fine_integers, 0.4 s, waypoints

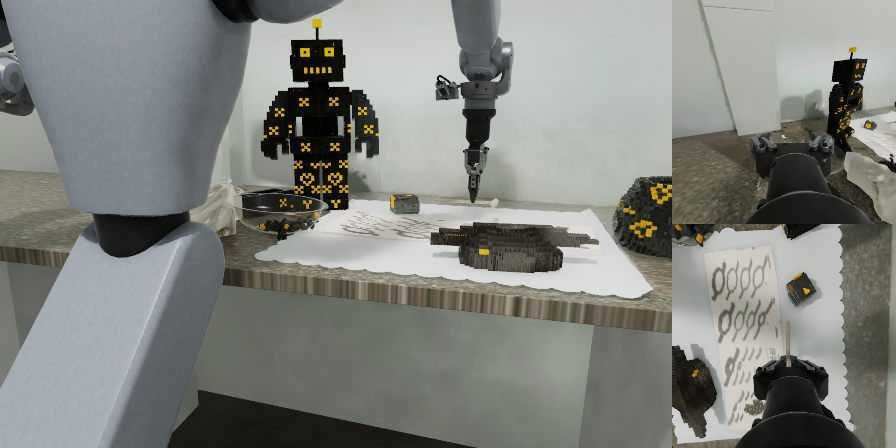R 546 -425 55, -1 0 -100, 99 -12 -1, 9. L 416 330 221, 92 -26 -29, -27 -96 -1, 90. Camera -607 -448 270, 93 27 -24, 28 -96 0
54582,-42538,5511,-23450,-20771,106,935,41588,33032,22144,23774,-3415,17734,8980

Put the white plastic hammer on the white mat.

58305,-44674,3188,-23363,-20957,-22,0,41588,33032,22143,23774,-3415,17734,8980
